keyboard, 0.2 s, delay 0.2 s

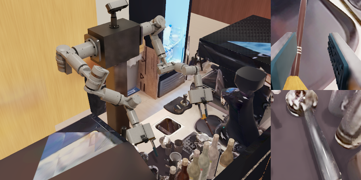R 76 1185 1071, 37 57 -73, -86 -9 -51, 94. L 463 1206 1457, 14 74 -65, -98 0 -22, 30. Base. Camera 1282, 0 56 83, 100 0 0

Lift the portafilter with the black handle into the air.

R> d1 f7 s1
